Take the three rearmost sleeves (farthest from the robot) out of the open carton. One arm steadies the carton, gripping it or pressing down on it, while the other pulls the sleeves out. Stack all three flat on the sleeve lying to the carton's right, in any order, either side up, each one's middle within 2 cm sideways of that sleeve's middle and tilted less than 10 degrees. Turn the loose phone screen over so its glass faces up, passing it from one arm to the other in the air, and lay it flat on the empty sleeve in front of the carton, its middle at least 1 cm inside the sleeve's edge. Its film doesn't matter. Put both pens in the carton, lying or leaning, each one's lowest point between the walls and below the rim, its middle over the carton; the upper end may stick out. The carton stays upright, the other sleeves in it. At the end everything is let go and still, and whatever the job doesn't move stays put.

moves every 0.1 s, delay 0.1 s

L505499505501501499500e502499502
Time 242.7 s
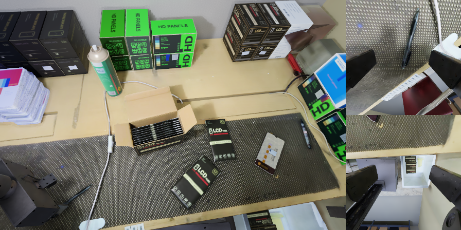C562 R623628244498600501600502507086e663601225 L418642253501600493577495436086e396611217

L518497517502504495500e509495509
L535492532504507491500e517490516
L550485545507510489500e524484523
L561478555510513488500e531477526
L568471559512515488500e535471527
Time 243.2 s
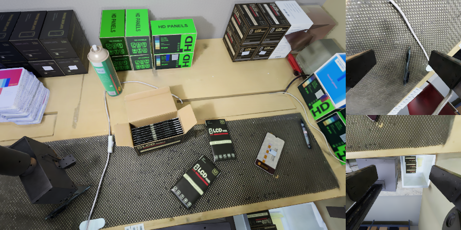C562 R623628244498600501600502507086e663601225 L435637270514599501567491426086e403606225

L571465558513517489500e538466526
L571461554514517491500e539463522
L568460548515516493500e537462517
L561461540515515496500e534463512
L550466531513513498500e529467508
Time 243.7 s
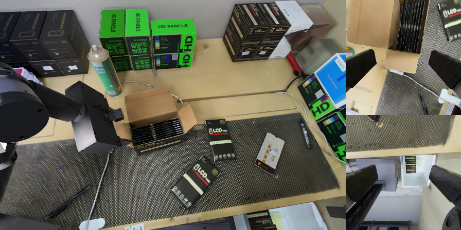C562 R623628244498600501600502507086e663601225 L471618301533593519539506408086e422588237

L537474521510509499500e522475504
L522484511506505499500e512486502
L508494504e504495500
hold
hold
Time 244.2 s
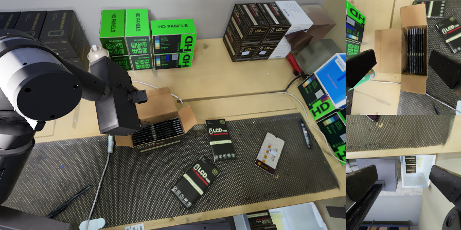C562 R623628244498600501600502507086e663601225 L484609309536589527527518405086e431578239

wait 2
R495501503500499501500e498501501
R482503511502498504500e492502505
R464505522504496507500e484505509
R448507532505493509500e476506514
R434508540508491510500e469507515
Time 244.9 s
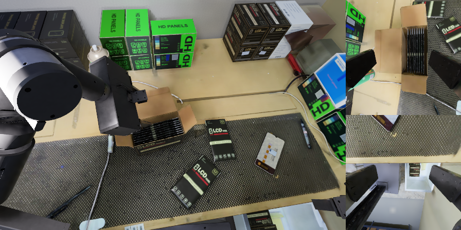C562 R611629251490599504599510512086e658602227 L484609309536589527527518405086e431578239

R424508545511490511500e464508515
R417506548514488511500e459509514
R413502548517486510500e455508513
R411498545520485508500e452507510
R412493541522485506500e452506507
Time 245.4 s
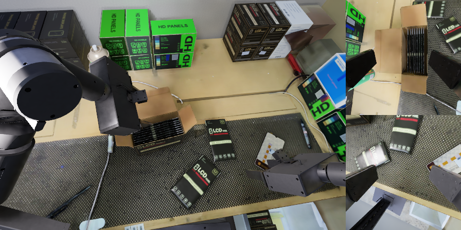C562 R566632275466591524589523540086e637606234 L484609309536589527527518405086e431578239

R415488534522485505500e453504504
R420484526522485503500e457503501
R429482517522486502500e462502499
R442482510519488502500e470502497
R457484505514491501500e477500497
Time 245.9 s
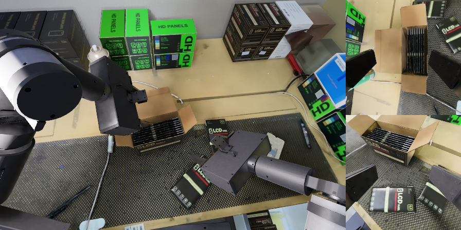C562 R523624288449573546572507569086e614608234 L484609309536589527527518405086e431578239

R475490502508495500500e486499498
R491497500503498500500e495500499
R498499500
hold
hold
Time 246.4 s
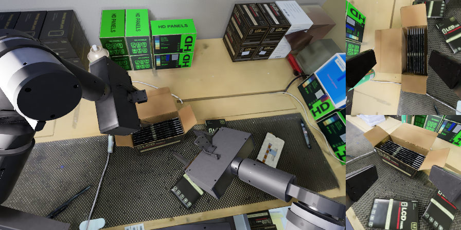C562 R514621289445567550567500574086e609608233 L484609309536589527527518405086e431578239

hold
R498503504500500500460 L502505500500500500460
R496506508500500500460 L504510500500500500460
R496506508500500500460 L505512501500500500463
R495506508500500500460e504492505 L505512501500500500476
R495506509500500500469e504491506 L505512500500500500492
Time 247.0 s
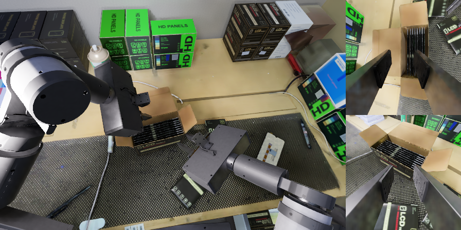C562 R512623291445567549567500574024e608608233 L485612310536589527527518405032e431581239

R497506510500500500484 L505513501
R496507509 L505512501
R495506509 L505511501
R495506508 L505512500
R496506508e501493504 L505512500e496502500
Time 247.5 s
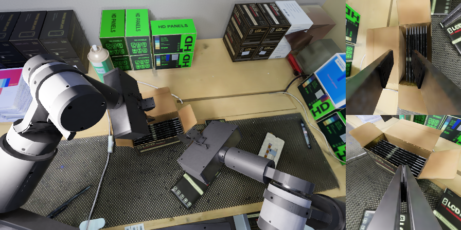C562 R510627297445567550567500574000e608606235 L488619310536589527527518405028e432584239

R497504505e503492504 L503508500e495499501
R498503505 L502506501
R497504506 L503508501
R497504505 L503508500
R498503504 L503507500
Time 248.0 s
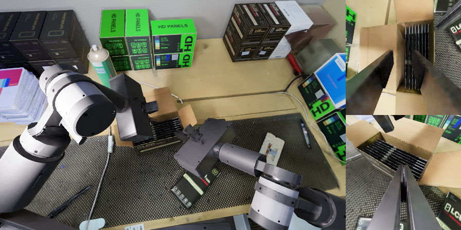C562 R508630300445567549567500574000e607604236 L490623311536589527527518405028e432586238

R498504503 L503506501
R498504502 L502506501
R499503502e502496502 L502506500
R500503501e503496503 L501506500
R501503501 L501505500e495498501
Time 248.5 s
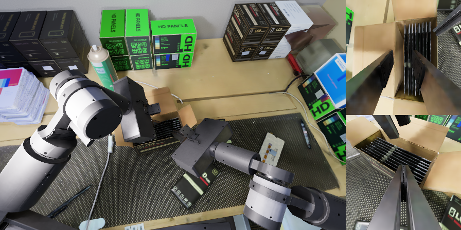C562 R506632300445567549566500575000e607603236 L491626311536589527527518405028e432587238

R500503500 L501504500e495498501
R500503500 L500504500
R500502501 L500504500
R500502500 L500503500
L501503500
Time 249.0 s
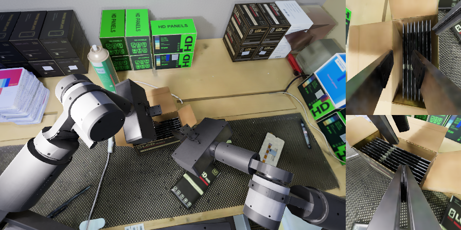C562 R506632301444567550566500575000e607603236 L492628311537589527527518405028e431588238

R500502500 L500503500
R500503500 L500502500
R500502500 L500502500
R501502500 L500502500
R501503500 L500503500
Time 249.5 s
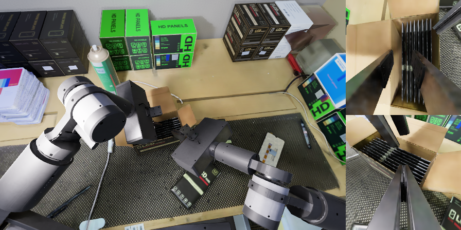C562 R506632301444566550566500575000e607603236 L492630311537589527527518405028e431588238

R500503500 L500503500
R500503500 L500502500e496497501
R501504499 L500502500e496497501
R501504499 L500502500
R501504500 L500503500
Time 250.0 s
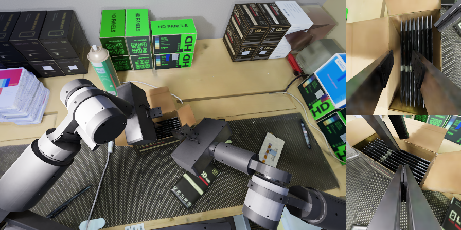C562 R506632301444566550566500575000e607603236 L492631311536589527527518405028e430588238

R501504499 L500502500
R501504499
R501503500e502496502
R501503499e502496502
R502503499
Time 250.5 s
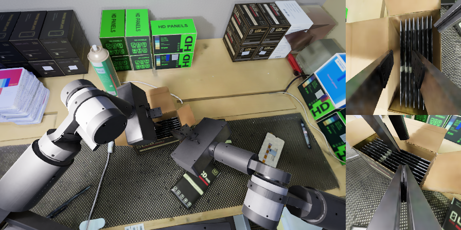C562 R506632301443565550566500575000e608603236 L492632311537589527527518405028e430589238

R501503499
R501503499
R501503499
R502503499
R502503499
R501503499
R501503500
R501503499
R501503499
R502503499 L497503501500499500500
R502503499 L495506503
R501503500 L497506501
R501503499 L500505499
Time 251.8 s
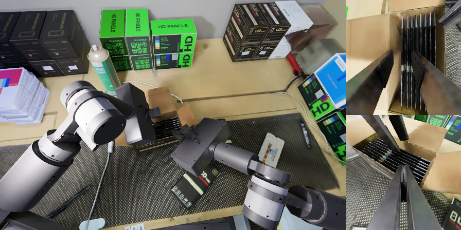C562 R506632301443565550566500575000e608603236 L491633312536589527528518406028e429589238

R501503499 L501506498
R501503499 L501506497
R501503499 L501504494
R502503499 L502503491
R502503499 L502503490
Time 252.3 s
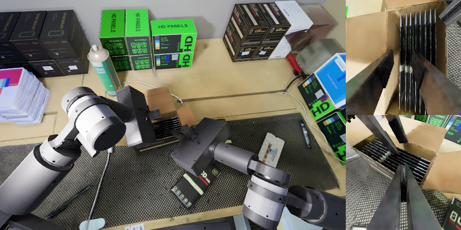C562 R506632301443565550566500575000e608603236 L491634311537588529528519406027e428592237

R501503499 L502502491
R501503500 L501502494
R501503500 L500498497
R501503499 L500494498
R501503499 L499493502499499501506
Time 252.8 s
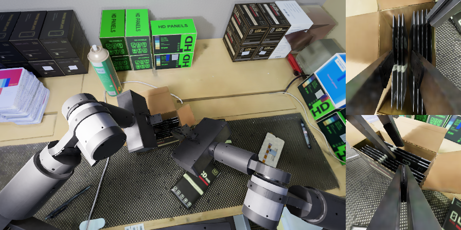C562 R506632301443565550566500575000e608603236 L492634307536589528528519406026e428594236

R502503499 L498491506500499500506
R502503499 L499490507e499486504
R501503499 L498491508e500485504
R501503499 L498494505
R501503499 L500498501
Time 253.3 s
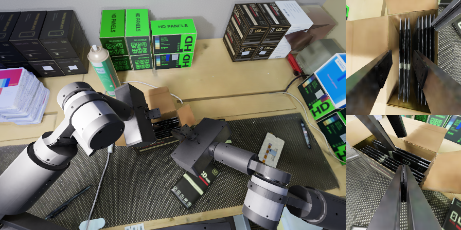C562 R506632301443565550566500575000e608603236 L491631310535589528529518406032e428589238

R501503499
R502503500
R502503500
R501503499
R501503499
R501503499
R502503499
R502503499
R501503499
R501503499
R502503500
R501503499 L500505501
R501503499 L499510501
R502503499 L499510500
R501503499 L500510500
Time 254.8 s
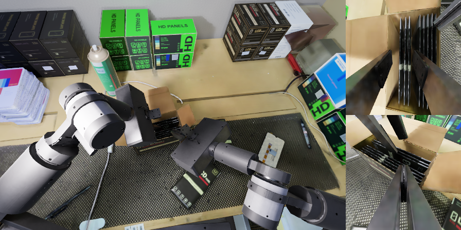C562 R506632301443565550566500575000e608603236 L491632310536589528529518406032e428589238

R501503499 L500509500
R502503499 L499509500
R501503500 L500509501
R501503499 L500510501
R501503499 L499510501
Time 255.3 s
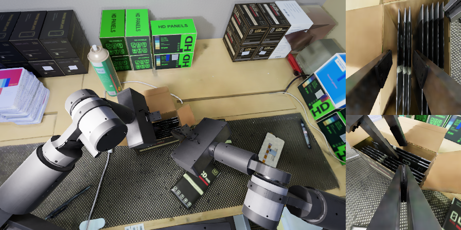C562 R506632301443565550566500575000e608603236 L491637311536589528529518406032e428592237

R502503500 L499509501
R502503499 L500506501
R501503499 L500503500
R501503500 L500501500500500501469
R501503499 L500500500500500500469
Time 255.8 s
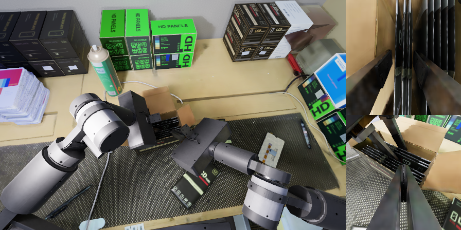C562 R506632301443565550566500575000e608603236 L491640311536589528529518406026e428594236

R502503499 L500500500500500500482
R502503499 L499501500499500500482
R501503499 L500495499500500500482
R501503499 L500489499
R501503499 L500488499
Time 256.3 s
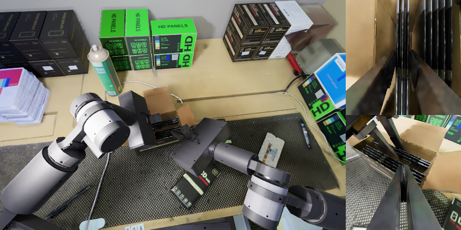C562 R506632301443565550566500575000e608603236 L491640310536589528528518406020e428593237

R502503500 L501486499
R502503499 L501486498
R501503499 L500486499
R501503499 L500487499
R502503499 L501487499
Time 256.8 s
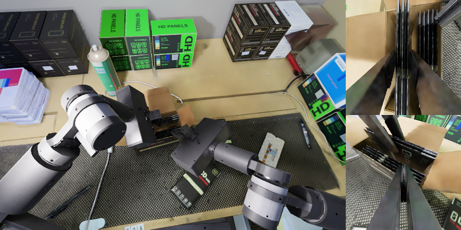C562 R506632301443565550566500575000e608603236 L491633310535589528528518406020e428589238

R501503499 L500486499
R501503499 L500486499
R502503499 L500487499
R502503500 L501487498
R501503500 L501486498
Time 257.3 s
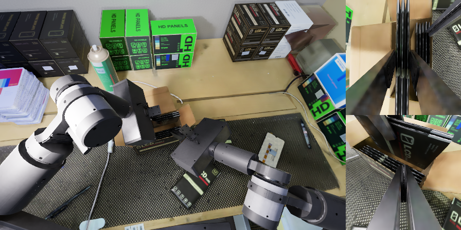C562 R505632301443565550566500575000e608603236 L491625309535589528528518406020e428585239

R501503499 L500486499
R502503499 L500486499
R502503499 L501486499
R502503499 L501487499
R501503499 L500487498
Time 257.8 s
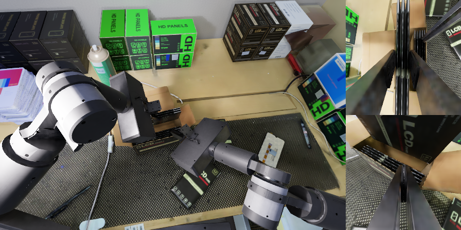C562 R505632301443565550566500575000e608603236 L492618309535589528528518406020e429581239

R501503500 L500487498
R502503500 L501487499
R502503499 L501492500
R501503499 L500498500
R501503499
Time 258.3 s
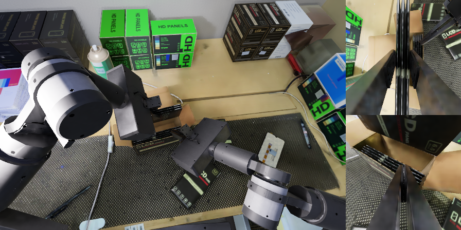C562 R505632301443565550566500575000e608603236 L492613308535589528529518406020e430577240

R502503499
R502503499
R501503499
R501503500
R502503500
R502503499
R501503499
R501503499
R502503499
R502503500
R501497500 L501498500501502500490
R501492499 L501497500502503499490
R503491497498502502500 L501495500503504498490
R504489495496503504500 L502493501505506498490
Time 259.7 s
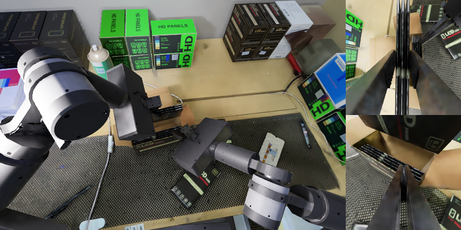C562 R506632301444567549567501574000e608602237 L492611308537588529526520405020e429578240

R504490493495503506500 L502492501506507498490
R504491492495504507500 L502492500505507498490
R506492492495504507500 L502492500505507497490
R505491491494504507500 L502491501506507497490e498510498
R507492493493505508540e502514493 L502492501506507498490e500510498
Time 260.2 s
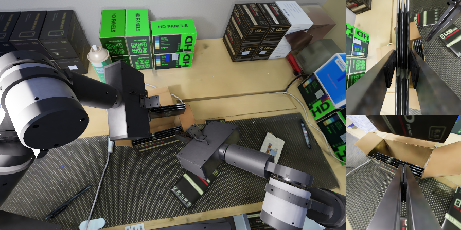C562 R509626297440565547571516569000e612605236 L493607308545583532514529405020e425580239

R509493494493505509540e503516491 L503492500506507498490
R510494494493505509527 L503492500506507497490
R509493494493504509508 L502492501506507497490
R511494495493505509500 L503492500505507498490
R511494495493505509500 L503492499505507498490
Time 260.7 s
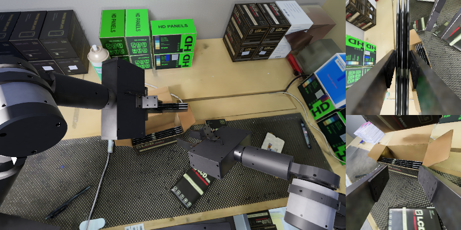C562 R514622293434561544572537558047e615611233 L495602308552578535502540408020e424584238

R510495495493505509500 L504492498506506497490
R510494495493505509500 L506493498506506497490e502510498
R511494494493505509500 L506496497505506498490e505509498
R511494494493505509500 L507496496504506498490
R510494495493505509500 L507497496504505498490
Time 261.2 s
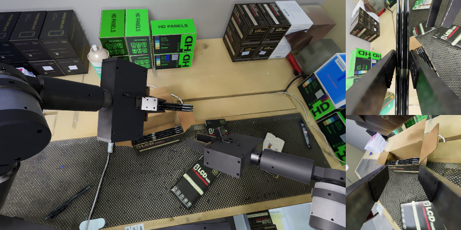C562 R520618291428555542569557544048e620617229 L497599307560572536493549413020e423588237

R510494495493505509500 L507497495504504498490
R510494495493505509500 L507498495503505499490
R511494495492505509500 L507498496503505499490
R511494495492504509500 L507498496504504498490
R510494495493505509500 L507499495504504498490
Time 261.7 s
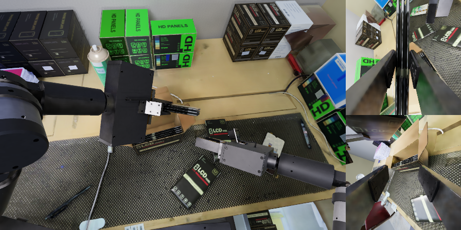C562 R525615288423549541562574528048e623622224 L501597305565568535486555418020e423590237

R510494495493505509500 L507499495503504499490
R511494495493505509500 L507498495503504499490
R511493495492505509500 L508498495504505499490
R510493495492505510500 L508499495503505499490
R508491496491507512500 L507498495503504498490
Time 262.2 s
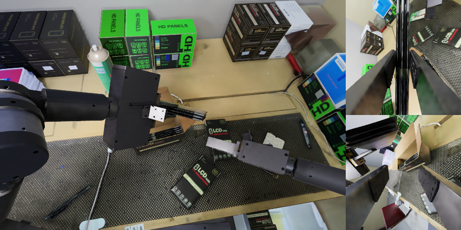C562 R531611286419541542550586510048e625627219 L505596303569564534481561423020e423593236

R508491497490507512500 L507498495504504498490
R506490498490507513500 L507499496504504499490
R504489500490507513500 L507499496503504499490
R503489500490507513500 L507498495503504498490
R503488501490507513500 L507498495503505498490
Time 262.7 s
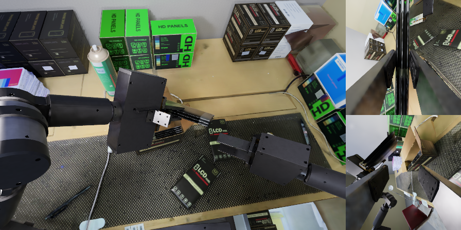C562 R535605285417531546528595486048e623632213 L509595301573560533477567429020e424595235

R501494500495504507500 L505499497502503499490
R501494500495504507500 L504498497502502499490
R502492501492505510500e500503495 L505498496503503499490
R501493500494504508500e504502497 L505499497502503499490
R502494500495504507500 L504498498502503499490
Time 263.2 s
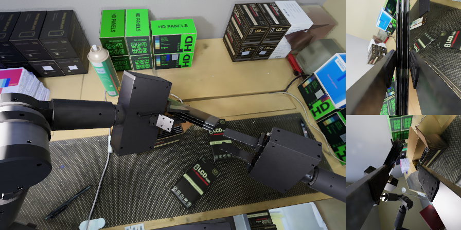C562 R535601285417524550509595470048e620635209 L512595299576557531474571434020e424597235

R502494501494504508500 L504497498502503499490
R502493500494504508500 L504498497502502499490
R501495500496503505500 L503498498
R501494500494504507500e504501498 L504497498502503499490
R503490501491507512500e502502495 L505494496504505499490
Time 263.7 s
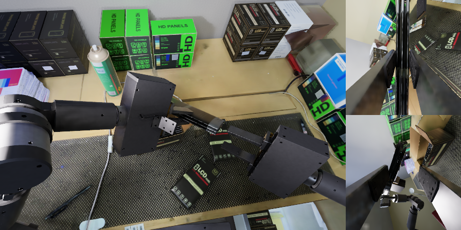C562 R536597285418519554494591459048e617636206 L514594297579555529472573438020e424597235

R504490501491507512500 L506493496504505498490
R503490501491507512500 L506493496504504498490
R502492500493505509500 L505495497503503499490
R501495500495503506500e508500501 L504496497502503499490
R500498500497502503500e513499503 L502498498
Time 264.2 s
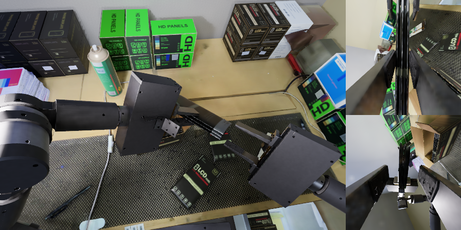C562 R538592286422513561471579447048e613637202 L517591295582551526469578445020e425597235

Le496497501
Le496497501
hold
hold
hold
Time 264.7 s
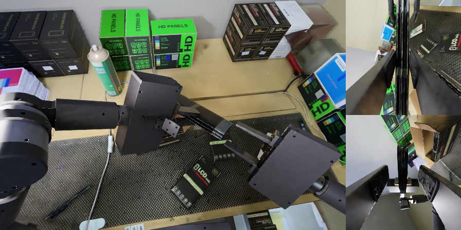C562 R538593286422513562470578446048e616637203 L517590295582550526469578446020e424597235

L504500497
L507500493
Re512499503 L508500492
Re515498504 L509499492
L509499492
L509499492
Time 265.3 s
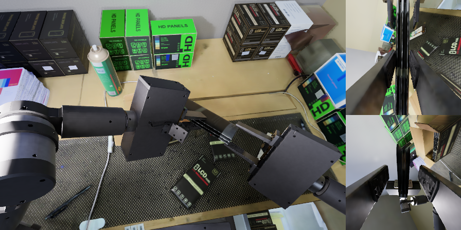C562 R538592286422513562470578446048e619637204 L521590292582551526469578446020e425597235

L509499493
L508498493e498497501
R500500500500500500460e512498503 L504499496e495496502
R501500500500500500460e513498503
R501501500501500500477
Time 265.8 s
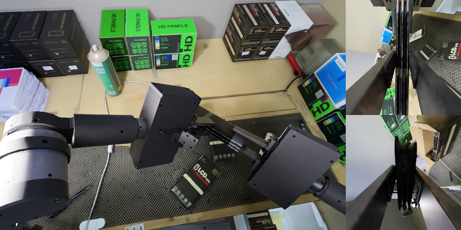C562 R538593286422513562470578445021e621636205 L525590289582551526469578445020e426597235

R500499500500500500482
R500499500500500500482
R500500500500499500482
L500500499501500500524
L500500499501501500524
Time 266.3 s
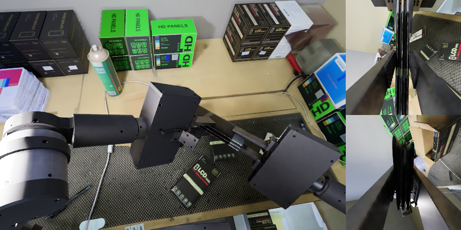C562 R538592286422513561470578445019e622636205 L525589289583550526469578446026e426597235

L500500500499500500511e496496502
Le495496501
L498496498
L495493496
L494492495
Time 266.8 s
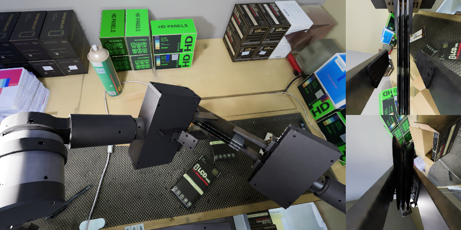C562 R538593286422513561470578445019e623636205 L524588288583550526469578446043e425596235

L495491495
L495491495
L495491495
L497495497
L498495498
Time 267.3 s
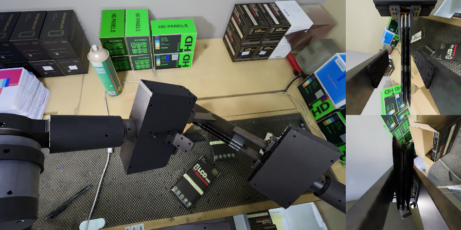C562 R538593286422513561470578445019e623636206 L522584285582550526469578446043e423594236

L497493497
Re505499500 L498494497
R500497500e505498503 L497493497
R500495500 L496491496
R500493500 L496490496e504497501
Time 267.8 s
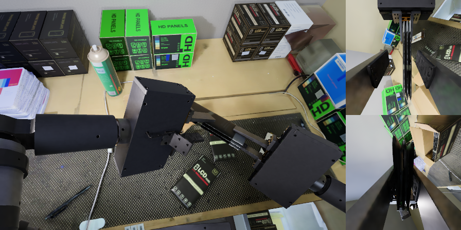C562 R538592286422513561470578445019e624635207 L520580284582550526469578446043e422592236

R500493500 L496489496e504497501
R500494500 L497490496
R500494500 L496490496
R499496500 L498495498
hold
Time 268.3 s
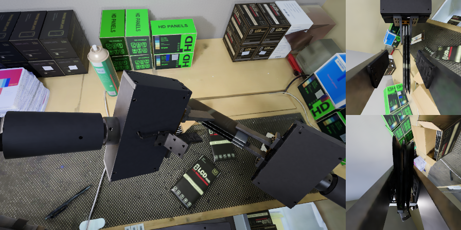C562 R538589286422513561471578445019e623634209 L518575282582550526469578446043e423590237

hold
hold
hold
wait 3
R502503502501502500490e500502496
R508510507502505498490e501505491
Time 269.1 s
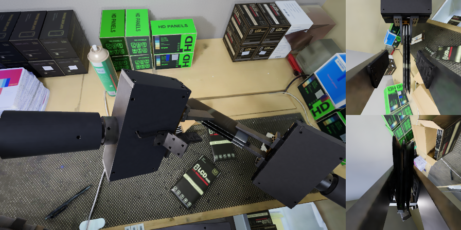C562 R538588286422513562470579446019e623634208 L518575282583550526469578446043e423590237

R515520513504507494490e502508485
R521528516506510491490e502510479
R525535516507512489490e503512472
R527537512508512486490e504512469
R527538507508511484490e504511467
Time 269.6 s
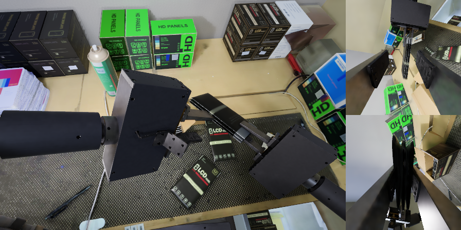C562 R548601294436515576474588461019e625639198 L518575282583550526469578446043e423590237

R525537503509509482490e504509466
R521534498509507482490e504507467
R516529493508506483490e504505469
R511523491507504485490e503503474
R506516492505502488490e502502481
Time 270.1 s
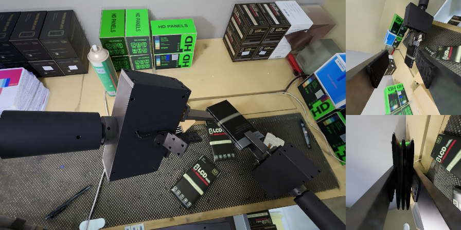C562 R559619294454518587499598480019e628643182 L518575282583550526469578446043e423590237

R503510495503501493490e501501489
R501504498e501500495
hold
hold
hold
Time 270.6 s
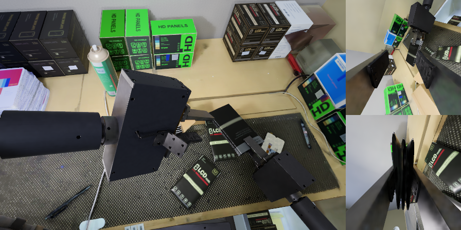C562 R561623292456518588507598484019e627644176 L518575282583550526469578446043e423590237

hold
R499505501498503500508
R497509501497505499500
R494510500497506499508
R494512501497507500500
R495512501497507500500
R495511500497507499500e486499501
